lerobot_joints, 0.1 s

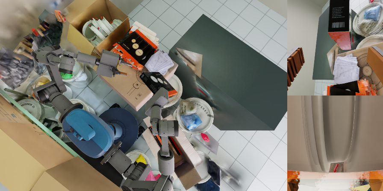R joints 51 69 -58 114 84 132, 438 -151 275, 60 39 -70, -78 7 -62, 41. L joints -57 63 -83 -124 56 41, 410 51 315, 54 -72 -43, -65 -3 -76, 60. Camera 224 -233 1113, 17 14 -98, 67 -74 1
{"right_j1.pos": 50.7, "right_j2.pos": 69.4, "right_j3.pos": -57.7, "right_j4.pos": 114.2, "right_j5.pos": 84.1, "right_j6.pos": 132.2, "right_grip.pos": 60, "left_j1.pos": -56.6, "left_j2.pos": 63.4, "left_j3.pos": -82.5, "left_j4.pos": -124.0, "left_j5.pos": 55.6, "left_j6.pos": 40.6, "left_grip.pos": 88}

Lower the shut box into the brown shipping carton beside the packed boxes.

{"right_j1.pos": 49.7, "right_j2.pos": 61.5, "right_j3.pos": -60.6, "right_j4.pos": 116.7, "right_j5.pos": 87.8, "right_j6.pos": 131.4, "right_grip.pos": 38, "left_j1.pos": -56.3, "left_j2.pos": 63.8, "left_j3.pos": -82.1, "left_j4.pos": -124.2, "left_j5.pos": 55.7, "left_j6.pos": 40.7, "left_grip.pos": 87}
